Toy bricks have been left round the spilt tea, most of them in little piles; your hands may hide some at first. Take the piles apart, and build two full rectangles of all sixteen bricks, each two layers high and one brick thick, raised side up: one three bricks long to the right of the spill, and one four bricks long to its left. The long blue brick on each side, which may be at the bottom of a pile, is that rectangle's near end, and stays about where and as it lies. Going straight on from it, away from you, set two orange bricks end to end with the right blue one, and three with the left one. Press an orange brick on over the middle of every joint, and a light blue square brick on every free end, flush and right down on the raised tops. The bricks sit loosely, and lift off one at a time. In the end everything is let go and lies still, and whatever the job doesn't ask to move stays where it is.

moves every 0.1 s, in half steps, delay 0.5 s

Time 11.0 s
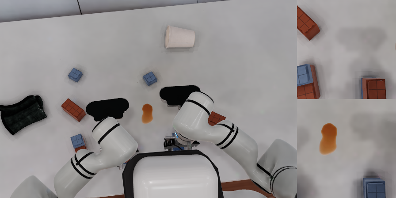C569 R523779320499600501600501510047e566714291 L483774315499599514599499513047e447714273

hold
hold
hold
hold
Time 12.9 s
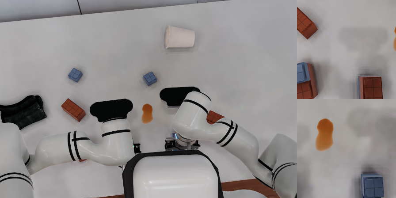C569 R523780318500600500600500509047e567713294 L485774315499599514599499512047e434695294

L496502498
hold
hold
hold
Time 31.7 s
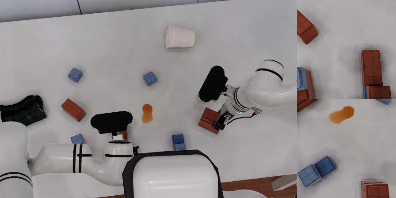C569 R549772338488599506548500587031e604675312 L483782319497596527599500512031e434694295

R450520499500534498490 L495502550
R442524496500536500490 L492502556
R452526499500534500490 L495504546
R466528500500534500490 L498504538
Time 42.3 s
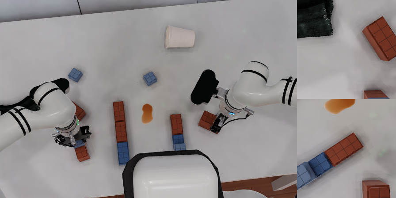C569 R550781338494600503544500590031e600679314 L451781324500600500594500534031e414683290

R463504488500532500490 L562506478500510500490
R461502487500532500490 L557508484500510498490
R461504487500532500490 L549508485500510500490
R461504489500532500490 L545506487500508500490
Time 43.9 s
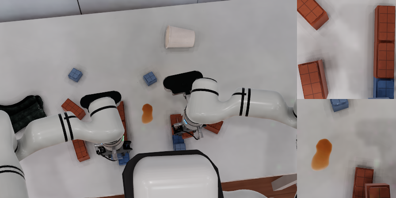C569 R527780331498600506597500522031e581689317 L479780315500600500599500515031e430688298

R492506496 L510506497
R494508496 L508508499
R496510496 L504510498
R498510496 L504510498
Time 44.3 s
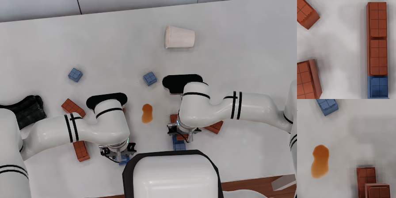C569 R524781330499600507600500508031e577692316 L482781314500600500599500512031e433688298

R500512494 L502510498
R500512494 L500512500
R500508496 L500508500
R502502498
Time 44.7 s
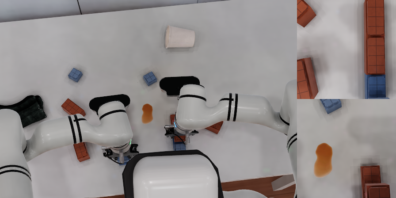C569 R523782329499600507600500508031e575692316 L483783314500600500599500512031e434689298

hold
hold
hold
hold
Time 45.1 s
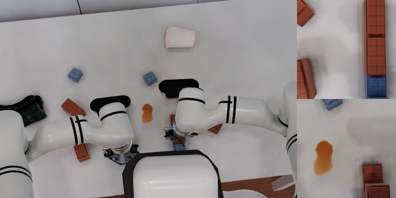C569 R522784328499600507600500508031e575693315 L483784314500600500599500512031e435690298

R500502498 L500502498
R500504498 L500504500
R498506498 L500506500
R498506498 L500506500
R498506498 L500506498
R500506498 L500506500
R498506498 L500506500
R498508500 L500504500
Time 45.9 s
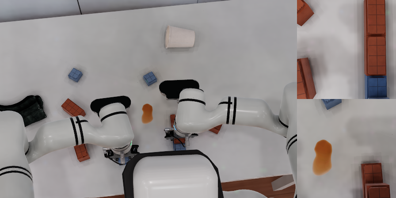C569 R523785328499600507600500508031e575694315 L483785314500600500599500513031e435690298

R498506500
hold
hold
hold
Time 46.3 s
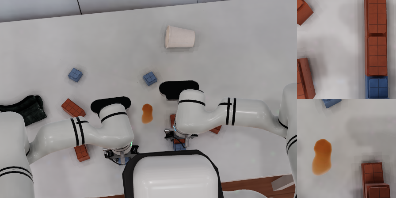C569 R523786328499600507600500508031e575694314 L483786314500600500599500513031e435691298

hold
hold
R500500498500500500516 L500500500500500500517
R500498498500500500516 L500500500500500500517
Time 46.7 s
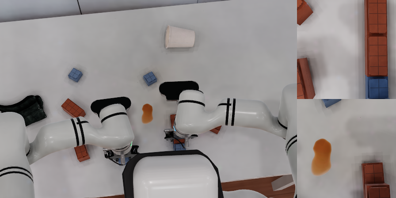C569 R523787328499600507600500508031e575694314 L483787314500600500599500513031e435691297

R500498500500500500512 L500500500500500500513
R500500500
R500486500 L500488500
R500472500 L500476500
R512456507502492502500 L486462503
R525446512504484502500 L468454504502496500500
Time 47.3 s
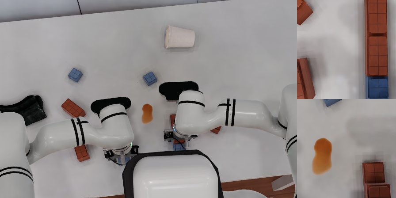C569 R523787328499600507600500508045e575694314 L483787314500600500599500512047e435691298

R547466517506478502500 L449468509502492500500
R561490518506472502500 L441484508502492502500
R565504516506472502500 L443494506502492502500
R555504516506474502500 L452498505502492500500
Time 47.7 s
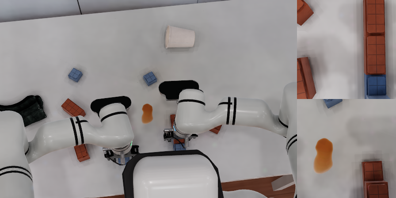C569 R523783327499600506600501509045e576693315 L483784313500600500599500512047e434690298

R547504513506474502500 L458502505502492500500
R543502513506472504500 L462502506504492500500
R537502510504472504500 L468500504504492500500
R534502508504474502500 L468500504502492500500
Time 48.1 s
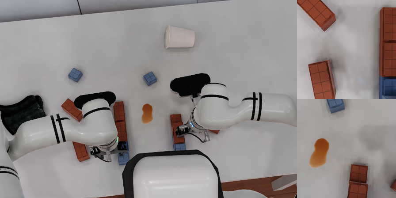C569 R532778330495599510596502528045e588688315 L474778314500600501599500516047e426686296

R528502508506472504500 L474502504502492500500
R526502506506472504500 L478500503502492500500
R524502506504474502500 L482500503502492500500
R518500503504472504500 L482500505502492500500
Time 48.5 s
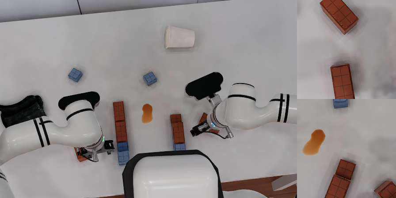C569 R541778333490599512587503548045e600684311 L466779315499600503598500521047e419685293

R518500505506472504500 L486500503502492500500
R518502503506474502500 L486500503504492500500
R514502503504474502500 L488498503504492500500
R512500503504474504500 L488500503502492500500
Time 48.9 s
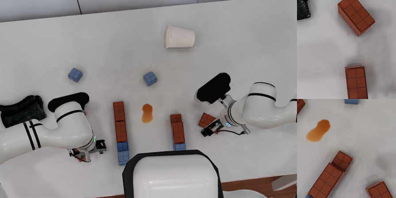C569 R546779335484598513573503569045e608679308 L460779315499600504597500526047e415685290

R514500505504478504500 L490500503
R514502503504482502500 L488500503502494500500
R514502503502492500500 L488498503
R512500503 L490498503
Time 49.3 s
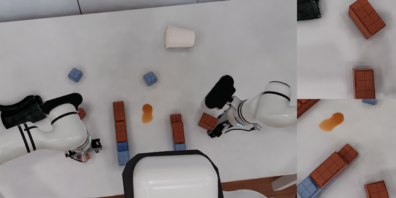C569 R549779335479597513558501582045e611676306 L458779316498600506595500531047e414685288

R512500503 L490498503
R512500503 L490500501
R510502501 L494500502
R506500500
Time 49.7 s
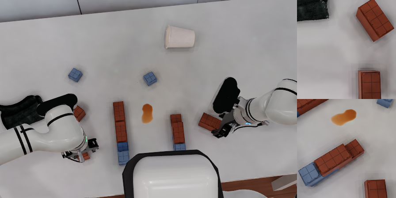C569 R551779336475596512544500590045e614673304 L455780316498600506594500534047e412685286

hold
hold
hold
hold
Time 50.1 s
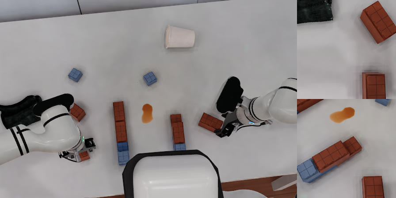C569 R553779337475596512544500590045e614672304 L454780316498600507594500534047e411684286

R496506502 L498504504
R490512503 L497512508
R492510503 L498510504
R492508505 L500508502
R492510505 L498512504
R490512503 L500512504
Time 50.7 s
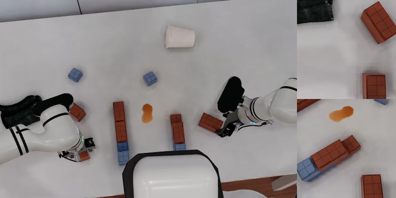C569 R553779337476596512544500590045e614672304 L453780317498600507594500534047e411684285

R492512503 L500512502
R494510504 L500512502
R494508504 L500512502
R494510504 L500510502
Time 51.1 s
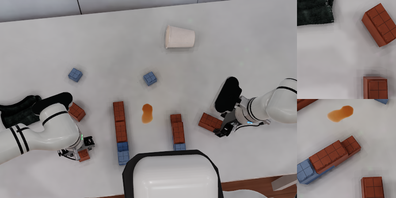C569 R552782337476596512544500590045e613674305 L453782318498600507594499535047e412685285

R492510503 L500510502
R492510503 L498512502
R494510504 L500512502
R496506502 L500508500
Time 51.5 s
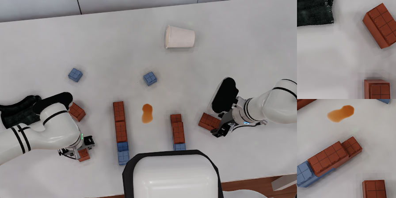C569 R551784338475596512545500590045e612676305 L453784319498600507594499535047e412686285

hold
hold
hold
R498500502500500500472 L500502500500502502471
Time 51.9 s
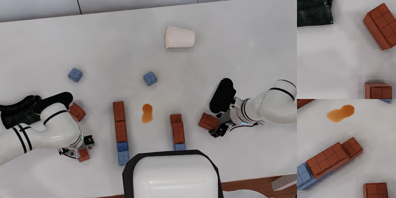C569 R550786338475596512544500590045e611678306 L452786320498600507594499535047e413686285

R500500502500500500472 L500500500500502502471
R500500500500500500482 L500498500500500500482
R500500500500500500488 L500500500500500500488
R500486500500500500487 L500486500500500500488
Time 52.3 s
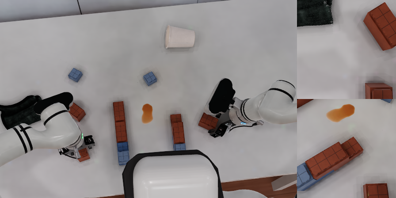C569 R549786338475596512544500590045e610678306 L452786320498600507594499535047e413687285

R500470500500500500487 L500474500500500500488
R479470515500510500490 L516462507
R460478526500520500490 L531454510500504500490
R444488529502526502490 L553468515500508500490
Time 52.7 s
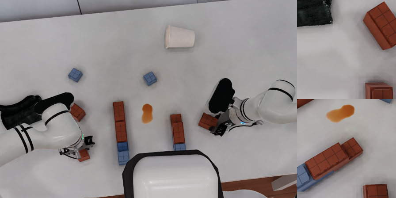C569 R549786339475596512544500590031e610678306 L452787320498600507594500534031e413687286

R442496528502532500490 L561488516500508500490
R442500526500534500490 L563500514500510498490
R442500528502536500490 L557504512500510500490
R448504527502536500490 L548504507500510500490
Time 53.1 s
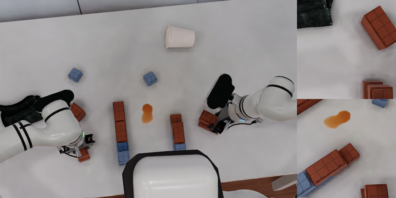C569 R546781341477596514552501585031e608677308 L455780320498600506594500533031e415685288

R450504525500534500490 L544504507500510500490
R459504521500536500490 L534506508500510500490
R463504518502536500490 L534504506500510500490
R469504514500536498490 L528504504500510500490
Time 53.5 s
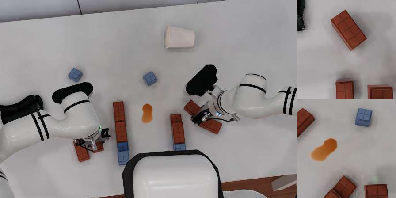C569 R535781347481596520574501568031e598683313 L467779323498600507596500528031e422685294

R473504514500536498490 L526504504500510500490
R475506512500536500490 L520506503500510500490
R479508509500536500490 L520506501500510500490
R486508505500528500490 L518504501
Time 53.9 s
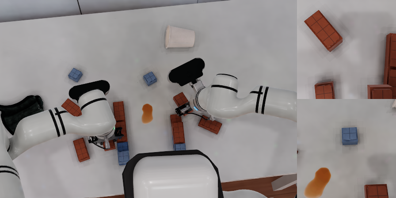C569 R527782351486596524588501548031e588688315 L473779325499600507598500522031e428686297

R490510503500520500490 L516504501
R496512502500510500490 L514504501
R498512500 L512504501
R500512498 L510506501
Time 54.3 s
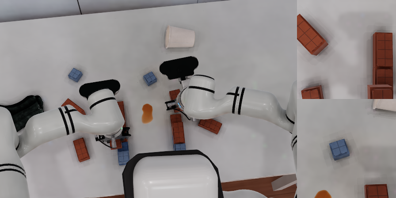C569 R522784354495596527598500518031e577692316 L478781326499600507599500515031e432687299

R502514496 L508508499
R500512496 L504510498
R502512496 L502510496
R502512498 L500510496
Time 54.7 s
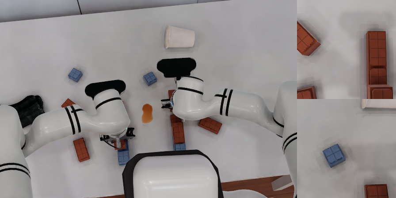C569 R520786354497596527600500510031e572694315 L481781326499600507599500514031e434687300

R502514498 L500510494
R500508498 L500506496
R500504498
hold
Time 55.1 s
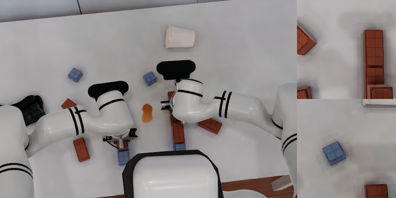C569 R520788353497596527600500510031e572695314 L482783326499600507599500514031e435688300

hold
R502502498 L500504498
R502504498 L500506498
R500504496 L500506498
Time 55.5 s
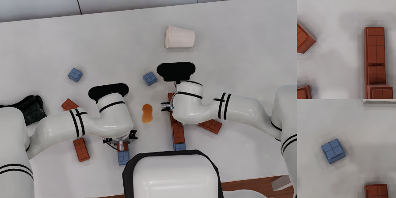C569 R520790353497596527600500510031e571695314 L482784325499600507599500514031e436689299

R500502496 L500504498
R500504496 L500504498
R500504496 L500506500
R500504496 L500506500
R500504498 L500506500
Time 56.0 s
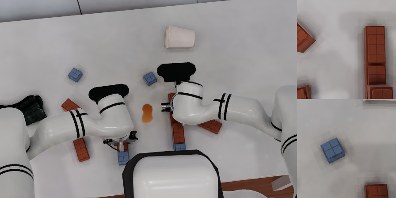C569 R520790353497596527600500510031e572696314 L482785325499600507599500514031e436689299

hold
hold
hold
hold
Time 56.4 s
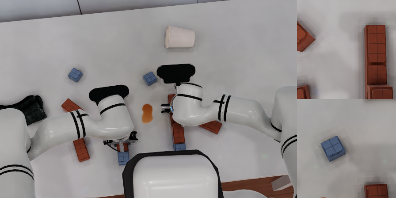C569 R520791352497596527600500510031e572696313 L482786325499600507599500514031e436690299

R502500498500500500516 L498500500500502500516
R502500498500500500516 L498500500500502500516
R502500500500500500512 L500500500500500500512
hold
hold
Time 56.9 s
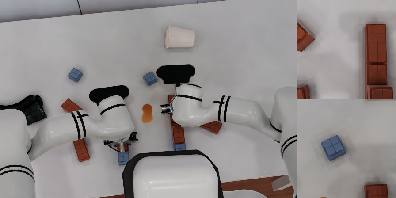C569 R520791352497596527600500510031e571696313 L482787325499600507599500514031e436690299

hold
hold
R500484500 L500486500
R500470500 L500474500
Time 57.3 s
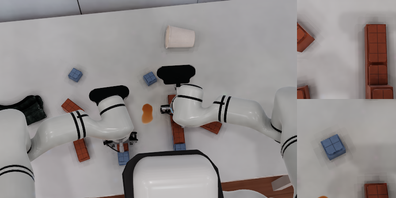C569 R520791352497596527600500510045e572696313 L482787325499600507599500513046e436690299

R508446499500492500500 L488456499
R516430493500484498500 L476446496502496500500
R539446486500480498500 L458464495504494502500
R556466477500476500500 L448486491504494502500
R553484479498484498500 L455496489
R549496481498482498500 L458504491502496502500
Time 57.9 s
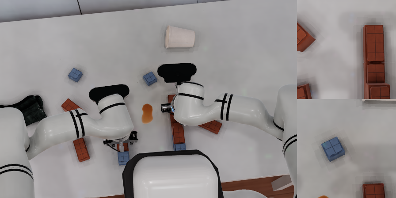C569 R521785351496596527599501512045e576694314 L482782324500600507599499513046e434688299

R552504475498474500500 L455512489504494502500
R560512474498474498500 L455514489504492502500
R550512477498472498500 L461514489504492500500
R539510480496472500500 L466512492504494500500
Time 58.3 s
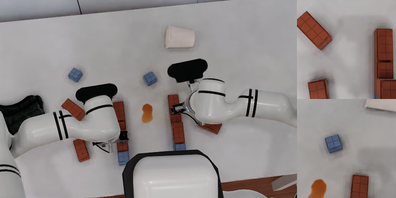C569 R529777348493596526597500526045e586689315 L475777322499600509599500516046e427685298

R537510484498474500500 L468512492504494502500
R531508486498474500500 L474508494506492502500
R527508486496472498500 L478508495504494500500
R523508491498474498500 L480508495504494500500
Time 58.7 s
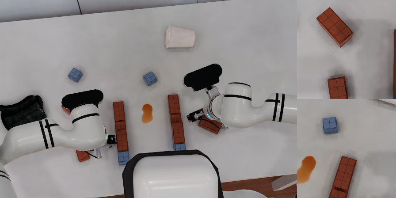C569 R539778343490597524590499544045e598685312 L467779320497599511598500520046e421686293

R521508491498474500500 L480506497504494502500
R517506491498472500500 L484504495504494502500
R516506495498474500500 L484504497504494502500
R510504495498474500500 L486506495504494500500
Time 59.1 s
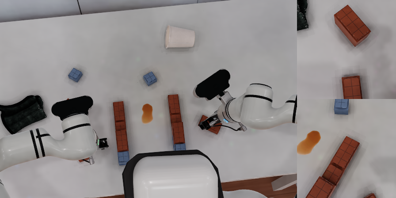C569 R546780340485597518576499565045e606680309 L461781318496599514597500525046e417687289

R510504497498474498500 L486504497504494500500
R508504497498476498500 L488504497504494502500
R508504499498480500500 L488504497
R508506499500488500500 L490504495
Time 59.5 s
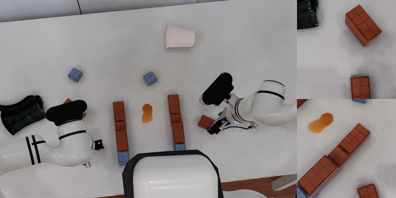C569 R550781338483597514561500580045e609676308 L458782318494598517596500530046e415688286

R508506499 L490504497
R506508496 L488504497
R506510496 L488504497
R502506498 L492502497
